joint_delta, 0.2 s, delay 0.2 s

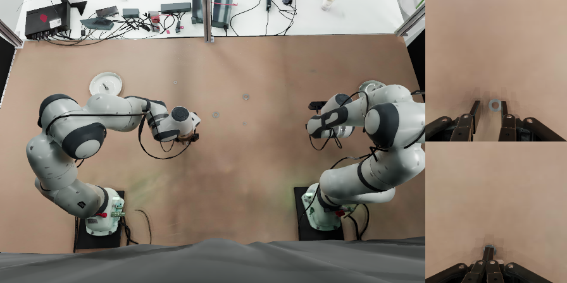R joints -8 7 5 -164 -2 171 -2, 345 -542 21, -1 -1 -100, 1 -100 1, 0. L joints -32 22 -19 -136 21 155 -69, 302 133 24, 0 3 -100, 1 -100 -3, 30. Camera -143 -3 1309, 33 0 -95, -2 -100 -1

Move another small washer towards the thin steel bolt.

R495503505504507499492500 L494522507510504517498501
